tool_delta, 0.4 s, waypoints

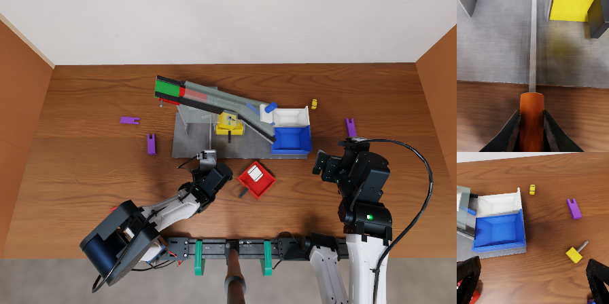R 305 655 209, 14 65 75, 98 0 -18, 96. L -75 848 235, -1 72 69, 100 0 2, 20. Camera 891, -1 95 32, 100 1 0

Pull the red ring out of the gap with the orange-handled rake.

R500500500 L534505542497489503497
